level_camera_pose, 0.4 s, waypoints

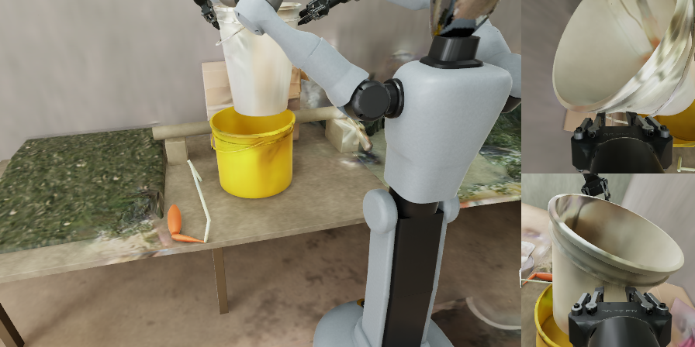R 138 172 1420, -87 49 0, -20 -34 92, 36. L -158 166 1331, 28 68 67, 27 62 -74, 36. Camera 809, -1 51 86, 100 1 0
R535543605413549500480466592036 L461541583528568567527562426036

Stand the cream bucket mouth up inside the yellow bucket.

R529548601413549497478466591036 L461546584531567567526562426036
